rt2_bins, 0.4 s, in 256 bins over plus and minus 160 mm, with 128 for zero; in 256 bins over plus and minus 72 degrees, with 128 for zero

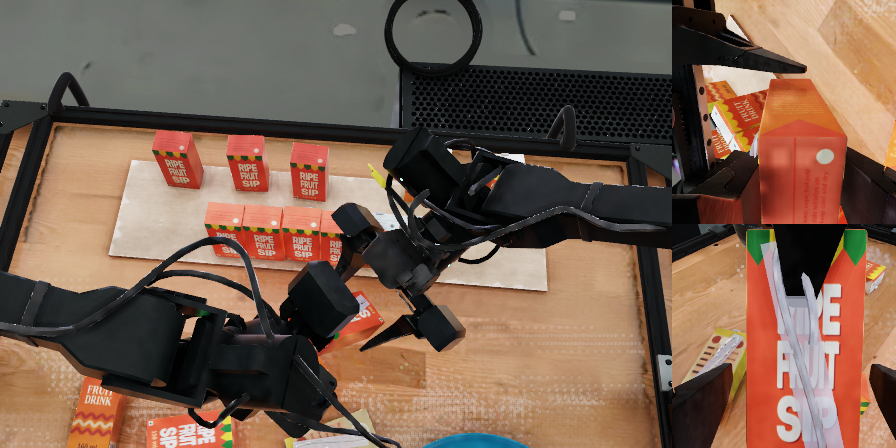R 57 -36 141, -56 67 -49, 77 64 -1, 69. L 34 -7 172, 44 -54 -71, -45 55 -70, 29. Camera -160 -30 848, 42 2 -91, 8 -100 1

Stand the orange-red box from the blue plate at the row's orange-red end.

0 136 120 134 128 128 128 31 125 132 133 128 128 129 212
